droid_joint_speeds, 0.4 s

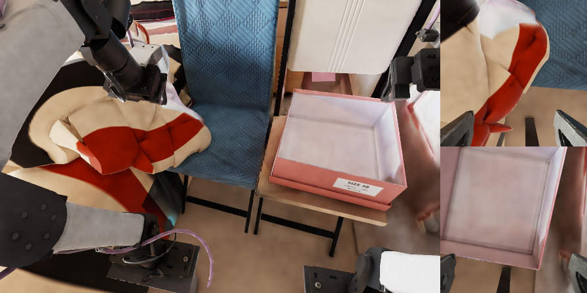R joints -12 75 90 -78 -6 -11, 282 -274 305, 46 0 -89, 1 -100 0, 90. L joints 5 73 84 -75 -1 9, 275 259 283, 43 5 -90, -4 -100 -8, 64. Camera -82 -5 559, 63 19 -76, 18 -98 -10

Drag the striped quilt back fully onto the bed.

[0.00, 0.00, 0.00, 0.00, 0.00, 0.00, 0.00, -0.47, -0.16, -0.47, 0.50, -0.90, -0.19, 0.80]
